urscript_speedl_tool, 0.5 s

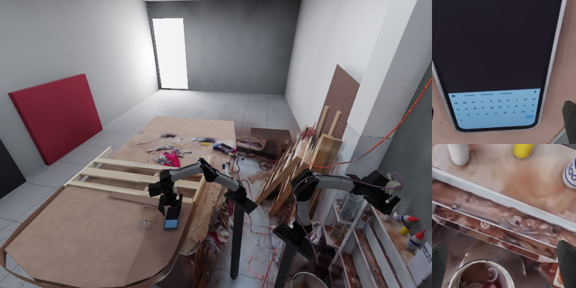R 837 776 703, 86 51 4, 10 -10 -99, 74. L -267 963 827, 6 100 2, 100 -6 5, 86. Camera 1064, 0 50 86, 100 0 0

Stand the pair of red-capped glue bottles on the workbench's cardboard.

speedl(in_tool([0.004, 0.117, 0.137, -0.41, 0.31, 0.34]), a=5) # right
rq_move(49) # right
speedl(in_tool([0.167, 0.118, -0.087, -0.01, 0.01, -0.08]), a=5) # left
rq_move(0) # left
